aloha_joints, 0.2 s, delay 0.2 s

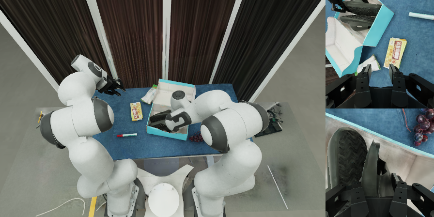R joints 9 7 14 -147 -12 154 67, 413 -78 91, 2 -6 -100, -98 -20 -1, 44. L joints 22 7 -5 -119 -34 114 144, 539 296 258, 3 -53 -85, -41 76 -50, 34. Camera -149 8 1164, 53 2 -85, 2 -100 0
[0.376, 0.119, -0.089, -2.079, -0.592, 1.982, 2.517, 0.40, 0.150, 0.122, 0.241, -2.573, -0.209, 2.681, 1.163, 0.52]

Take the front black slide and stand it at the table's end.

[0.376, 0.119, -0.089, -2.079, -0.592, 1.982, 2.517, 0.40, 0.147, -0.078, 0.249, -2.452, -0.017, 2.334, 1.038, 0.06]
